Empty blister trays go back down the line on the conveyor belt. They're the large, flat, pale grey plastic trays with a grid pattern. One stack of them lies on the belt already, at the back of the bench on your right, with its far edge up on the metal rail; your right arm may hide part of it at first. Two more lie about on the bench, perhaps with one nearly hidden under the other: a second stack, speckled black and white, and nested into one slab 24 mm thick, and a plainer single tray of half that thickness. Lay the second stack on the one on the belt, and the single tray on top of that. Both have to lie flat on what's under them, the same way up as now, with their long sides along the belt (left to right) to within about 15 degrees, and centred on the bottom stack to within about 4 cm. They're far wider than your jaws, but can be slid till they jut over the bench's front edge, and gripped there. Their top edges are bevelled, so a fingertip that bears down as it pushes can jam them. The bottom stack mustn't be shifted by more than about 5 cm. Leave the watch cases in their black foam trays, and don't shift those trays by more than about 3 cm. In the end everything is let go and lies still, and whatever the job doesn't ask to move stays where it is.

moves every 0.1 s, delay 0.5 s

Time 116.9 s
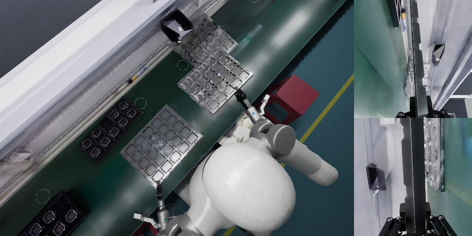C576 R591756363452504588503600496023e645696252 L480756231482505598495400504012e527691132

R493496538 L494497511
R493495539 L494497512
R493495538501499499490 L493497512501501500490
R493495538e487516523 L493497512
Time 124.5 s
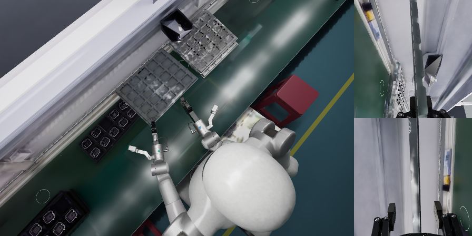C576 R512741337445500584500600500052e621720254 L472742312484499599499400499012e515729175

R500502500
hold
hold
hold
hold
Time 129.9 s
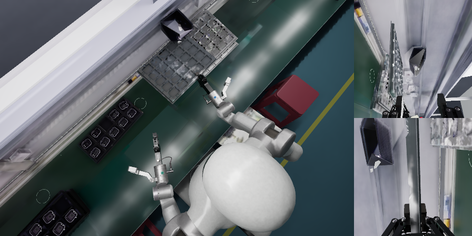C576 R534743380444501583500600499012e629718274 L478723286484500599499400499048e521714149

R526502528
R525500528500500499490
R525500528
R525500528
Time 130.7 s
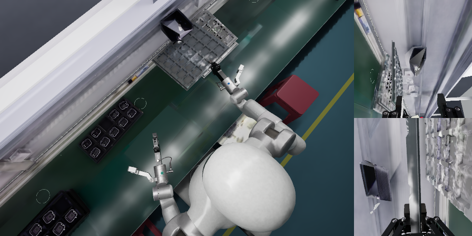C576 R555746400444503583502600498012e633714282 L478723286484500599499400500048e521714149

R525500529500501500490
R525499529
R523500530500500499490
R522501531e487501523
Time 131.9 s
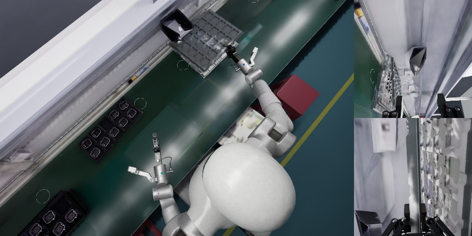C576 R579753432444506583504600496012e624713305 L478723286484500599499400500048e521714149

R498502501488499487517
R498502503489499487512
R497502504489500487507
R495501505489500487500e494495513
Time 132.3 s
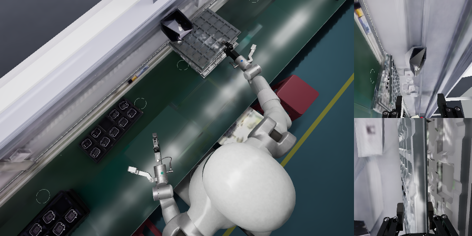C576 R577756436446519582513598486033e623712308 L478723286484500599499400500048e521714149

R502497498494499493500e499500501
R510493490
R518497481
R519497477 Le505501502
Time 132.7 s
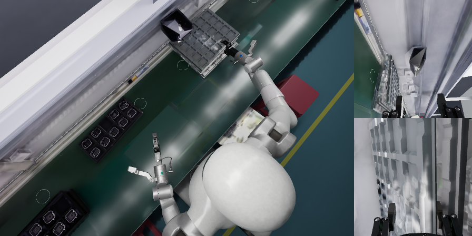C576 R577759436452544576531589468053e627708309 L478723286484500599499400500048e521714149

R516486478 Le505501502
R512479479e512503476
R506485487e503506484
R505487489
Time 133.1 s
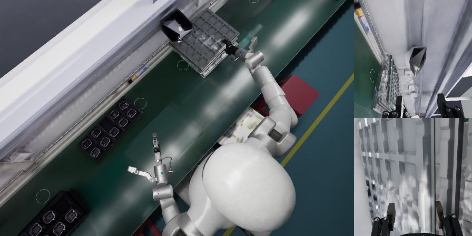C576 R579758434455553572538584462053e628707309 L478723286484500599499400500048e521714149

R506485488
R506483488
R503492492e498506490
R503494494e495509491
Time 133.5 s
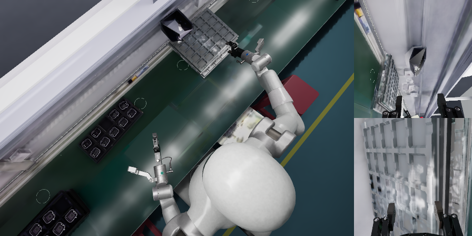C576 R584751427456553572539584462053e634707301 L478723286484500599499400500048e522714150

R501491494
R502489495
R502493495
R502495495
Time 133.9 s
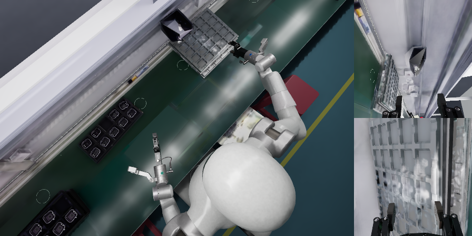C576 R586745423456553572539584462053e636707297 L478723286484500599499400500048e522714150

R502495495e495507494
R502495495e493508494
R500492497
R500494498
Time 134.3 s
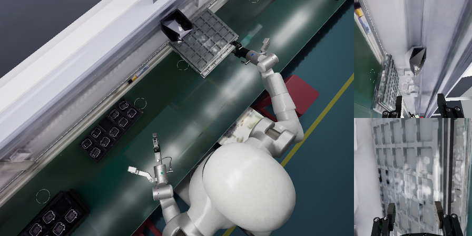C576 R587742421456553572539584462053e635709294 L478723286484500599499400500048e522714150

R500498499
hold
hold
hold
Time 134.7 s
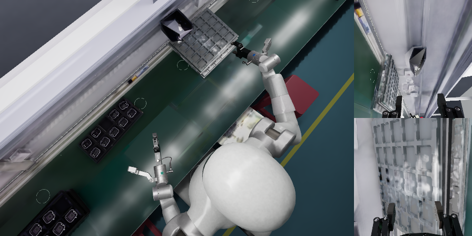C576 R588740419456554572539584462053e634711293 L478723286484500599499400500048e522714150

hold
hold
hold
hold
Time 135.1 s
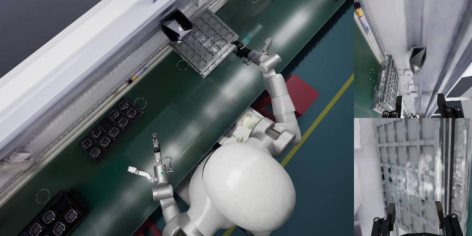C576 R588739419456553572539584462053e634711292 L478723286484500599499400500048e522714150

hold
hold
hold
hold
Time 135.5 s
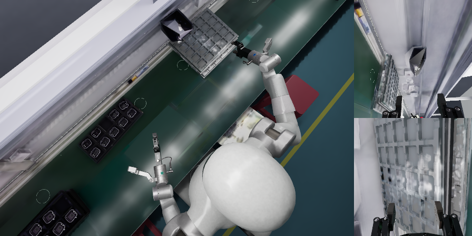C576 R588739419456553572539584462053e634711292 L478723286484500599499400500048e522714150

hold
hold
hold
hold
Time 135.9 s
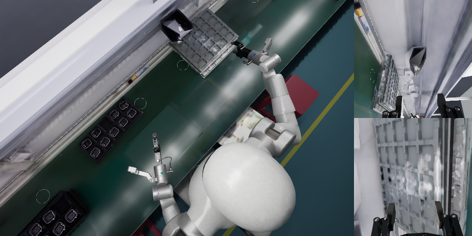C576 R588739419456553572539584462053e634711292 L478723286484500599499400500048e522714150

done
